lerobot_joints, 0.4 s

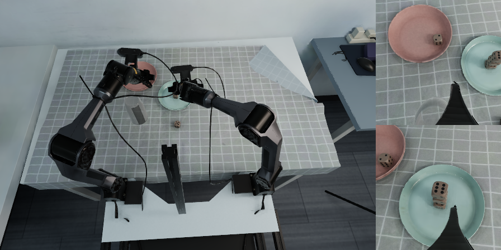R joints 48 108 -85 -42 44 68, 396 0 160, 67 7 -74, 8 -100 -2, 49. L joints -23 85 -80 12 54 -21, 378 174 254, 58 -7 -81, -14 -99 -2, 49. Camera -196 -7 937, 46 0 -89, -4 -100 -2
{"right_j1.pos": 48.2, "right_j2.pos": 108.1, "right_j3.pos": -84.6, "right_j4.pos": -42.3, "right_j5.pos": 43.9, "right_j6.pos": 67.6, "right_grip.pos": 49, "left_j1.pos": -22.7, "left_j2.pos": 85.2, "left_j3.pos": -79.8, "left_j4.pos": 11.5, "left_j5.pos": 54.1, "left_j6.pos": -20.7, "left_grip.pos": 49}

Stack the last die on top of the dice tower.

{"right_j1.pos": 54.7, "right_j2.pos": 109.8, "right_j3.pos": -82.6, "right_j4.pos": -43.2, "right_j5.pos": 50.3, "right_j6.pos": 78.9, "right_grip.pos": 50, "left_j1.pos": -13.2, "left_j2.pos": 88.2, "left_j3.pos": -81.9, "left_j4.pos": 5.4, "left_j5.pos": 47.2, "left_j6.pos": -9.9, "left_grip.pos": 50}
